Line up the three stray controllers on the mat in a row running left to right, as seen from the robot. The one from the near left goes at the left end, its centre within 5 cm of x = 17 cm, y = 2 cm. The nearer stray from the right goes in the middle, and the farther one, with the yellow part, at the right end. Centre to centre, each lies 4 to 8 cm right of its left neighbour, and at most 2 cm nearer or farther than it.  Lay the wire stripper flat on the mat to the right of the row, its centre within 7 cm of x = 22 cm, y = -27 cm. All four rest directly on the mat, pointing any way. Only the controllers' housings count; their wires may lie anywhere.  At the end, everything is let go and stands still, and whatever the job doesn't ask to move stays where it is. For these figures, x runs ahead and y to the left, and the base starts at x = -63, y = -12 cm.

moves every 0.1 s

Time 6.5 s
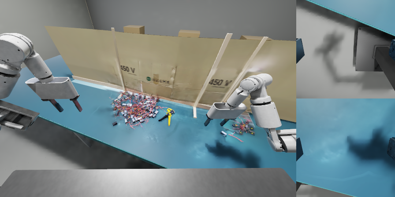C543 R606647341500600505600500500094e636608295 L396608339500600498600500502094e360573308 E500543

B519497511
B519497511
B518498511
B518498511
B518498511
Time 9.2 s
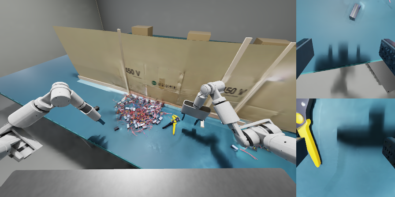C542 R574664364502600507587502451083e605607304 L418649353517597515581495442071e358596298 E500543

R462523524501515500495 L526554513506519496491
R465522522501514501500 L525552512507519496493
R471518519501512501500 L522544510506516496493
R475515516500510500500 L519537509504513497495
R481511512500508500500 L514528507503510498495
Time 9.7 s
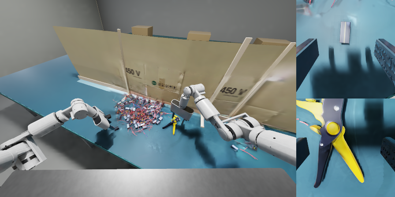C542 R558675374503600507573502432080e587601308 L429672359528594519558499419060e362606294 E500543

R485507509501506500500 L511520505502507498500
R493504505500503500500 L505510502501503499500
R498501501 L501502500
hold
hold
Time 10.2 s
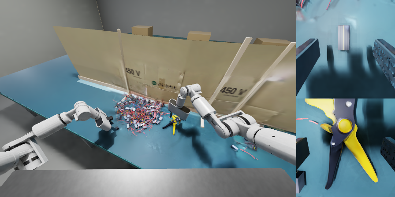C542 R555676376503600507570503429080e583599309 L431677360530594518555499416058e364608293 E500543

hold
R499510499501500500488 L505508504501501499487
R497521498502500500488 L509515508502502499487
R498525498502500499489 L506519506501501499486
R499524499501500499492 L504520503501500499490
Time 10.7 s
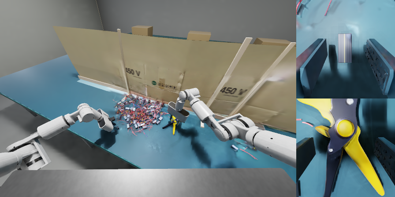C542 R555682376504599510570505429066e583601307 L434682362531593520553500415042e366610293 E500543

R499518499 L502516501500500500495
R499512500 L501511500
R500506500500500500460 L500506500500500500462e505506496
R500502500500500500460 L500502500500500500462e504506496
R500500500500500500460 L501500499500500500474
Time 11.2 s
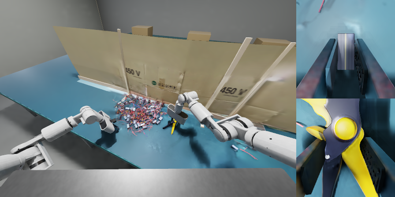C542 R555689376504599510570505429033e581602307 L435687362532593520553500415016e369613292 E500543

R500499500501500500462 L500499500500500500485
R500496500500500500473 L500496500500500500485
R500492500500500500473 L500492500500500500485
R500484500500500500473 L500484500
R499478500 L500477500
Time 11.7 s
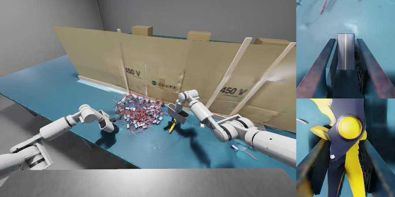C542 R555686375504599510570504429028e582602307 L434684362531593519553500415016e368612292 E500543

R499479500 L500479501
R500482500 L500482501
R501490500 L500490500
R500498500 L499498500
hold
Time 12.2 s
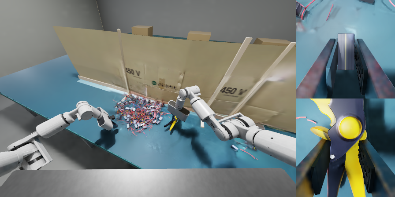C542 R555678375504599510570504429028e583601307 L434677362531593519553500415016e367609294 E500543

hold
hold
hold
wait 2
R505500493 L511499494
R510500486 L521497488
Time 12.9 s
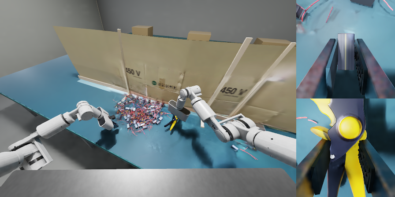C542 R555677375504599511570505429028e584602307 L435676362531593520554500416016e367610294 E500543

R516500478 L533496481
R520500473499499499490 L542496476
R525501466 L551496476500501499490
R527501462 L557496478e545520497
R529502460498500499490 L561498484e555519497
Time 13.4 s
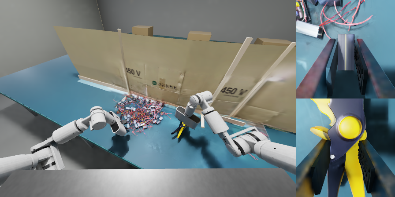C543 R571675357505599509571503430027e603615296 L466673349532593520554500416016e389616293 E500543

R530501459 L564499488500500498490
R530501459 L564500493
R530502459498499499490 L563501496e560501499
R528505462 L563501498500500499490e561497497
R526508464 L564502499
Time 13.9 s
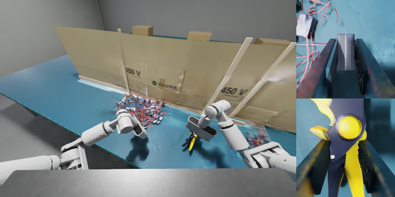C543 R585676338506600507572501431027e618623284 L497673346534592520554498416016e416618293 E500543

R520513471 L557508499
R514518479 L550513499
R508519489 L531519499
R503518496e508499495 L515523500
R501513499e507497500 L506519500
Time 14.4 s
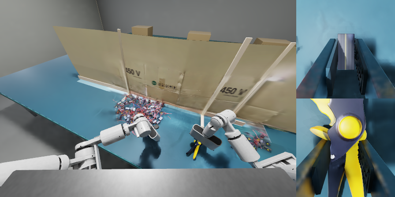C543 R592686328506600506572500430027e627627273 L518683347534592520554498416016e434612292 E500543

R501508500 L502512499
R500505500499500500536 L500506500499500499518
R500503500499500500536 L500502500499500499518
R500500501500500500529 L500501500500500500512e503503496
R500500500500500500515 Le503502496
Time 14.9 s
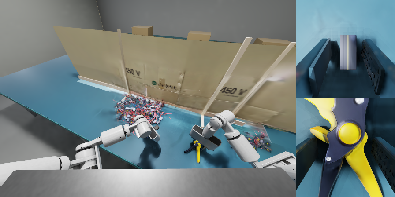C543 R592687328506600506572500430060e628627273 L519685347535592520554498416033e435613291 E500543

hold
hold
hold
hold
R500489500 L499487500
R500478500 L499473500
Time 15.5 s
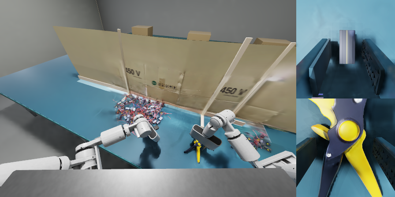C543 R592686328506600505572499430061e628626274 L518684346534592519554497416033e435613291 E500543

R513473500500493500500 L481467501499500502500
R526471499499487500500 L463464502498500505500
R541481498497479500500 L447473503497499507500
R552491498496472500500e556468495 L438481503496499508500
R556496497496472500500e557465489 L434485504496500508500
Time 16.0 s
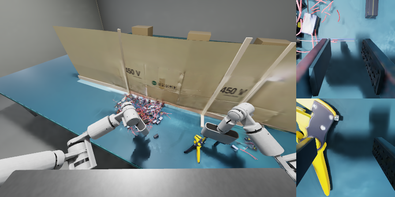C543 R611674327504600502593497463061e647614275 L493667347524596514554498416033e422611298 E500543

R557498496496472500500 L434484504496500508500e463492516
R556499497497472500500 L433485503495499509500e463489515
R556499497497472500500 L433484504496500509500
R555500496496473500500 L435484503496500508500
R554501497496474500500 L435485503496499508500
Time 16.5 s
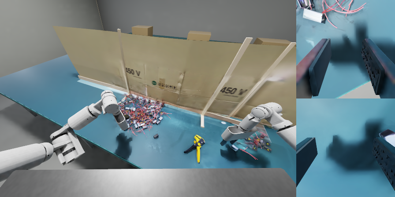C543 R640674326503600497598497519061e667599268 L457659348508600505555500416033e404606304 E500543

R545505498497477500500 L443487503497500507500
R538508498498481500500 L452489503497500506500
R527510498498485501500 L464492502498499504500
R517511498498489500500 L474494501498500503500
R508506499499495500500 L487497501
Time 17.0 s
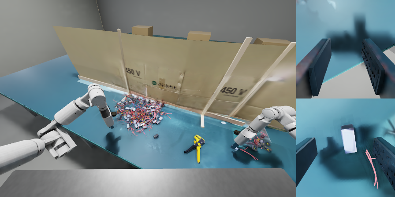C543 R656678325504600494588499547061e671593265 L438654348500600501555501416033e393602306 E500543

R502501500 L497499501
hold
hold
R502508499500493500484
R505516498500485500484
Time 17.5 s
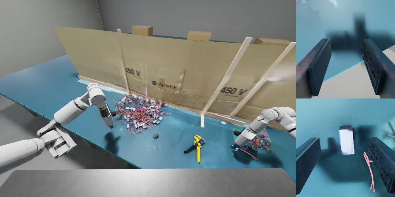C543 R657680325504600494584499555050e671594265 L437654349500600501555501416033e393602306 E500543

R504518498500489500485
R502517499500495500489
R500513500500498500495
R500509500
R500505500500500500462
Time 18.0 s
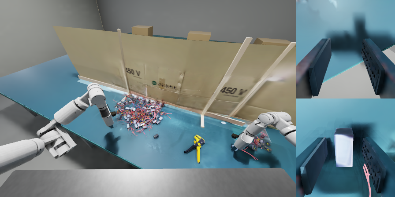C543 R658687325505600495579499561032e670596264 L437654349500600501555501416033e393602306 E500543

R500503500500500500462
R500501500500500500474
R500499500500500500484
R500495500500500500485
R500492500500500500485
R500484500
